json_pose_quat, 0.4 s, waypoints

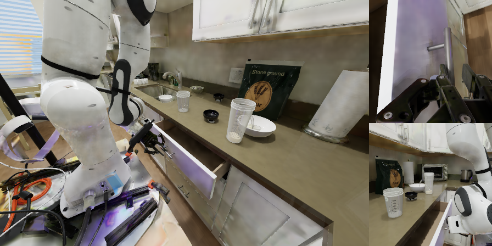R 254 22 384, 42 -62 -66, -84 2 -54, 28. Camera 35 -418 855, 55 66 -51, 77 -64 0
{"arm": {"position": [0.254, 0.022, 0.384], "rotation": [0.036, 0.570, -0.712, 0.409], "gripper": 0.028}}

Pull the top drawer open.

{"arm": {"position": [0.252, 0.078, 0.468], "rotation": [0.090, 0.585, -0.691, 0.415], "gripper": 0.006}}
